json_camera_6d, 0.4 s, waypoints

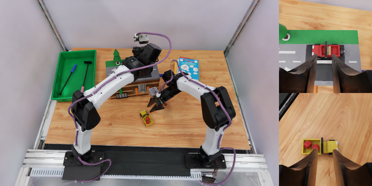R 57 81 943, -81 56 19, -44 -79 43, 29. L 4 -174 895, -13 -55 82, 99 -13 7, 24. Camera 960, 0 -51 -86
{"right": {"position": [0.057, 0.081, 0.943], "rotation": [-0.387, -0.270, -0.882, -0.440, -0.786, 0.434], "gripper": 0.029}, "left": {"position": [0.004, -0.174, 0.895], "rotation": [-0.064, -0.823, -0.564, 0.990, -0.125, 0.070], "gripper": 0.024}}

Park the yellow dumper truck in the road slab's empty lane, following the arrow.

{"right": {"position": [0.033, 0.113, 0.963], "rotation": [-0.400, -0.285, -0.871, -0.431, -0.781, 0.453], "gripper": 0.028}, "left": {"position": [0.004, -0.174, 0.895], "rotation": [-0.061, -0.830, -0.555, 0.991, -0.117, 0.067], "gripper": 0.024}}
